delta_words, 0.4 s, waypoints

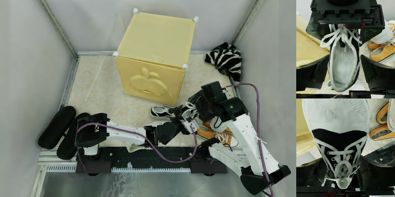R 215 720 353, -4 85 52, 55 46 -70, 82. L 174 731 327, 75 5 66, 56 48 -67, 86. Camera 945, -2 87 49, 100 2 0

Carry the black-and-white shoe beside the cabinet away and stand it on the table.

R up 1 tipleft 1 close 40 L right 3 down 2 away 6 tipnear 1 close 4
